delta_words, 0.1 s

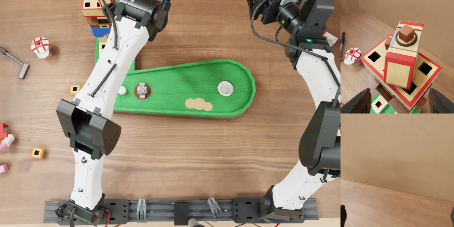R 250 664 543, -40 25 88, 91 17 37, 97. L -151 629 475, -63 52 58, 70 5 71, 56. Camera 907, -1 96 28, 100 1 0

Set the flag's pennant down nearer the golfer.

R right 37 down 25 near 24 tipnear 2 cw 11 tipright 1 open 1 L right 9 up 14 away 4 tipaway 4 tipright 1 open 1
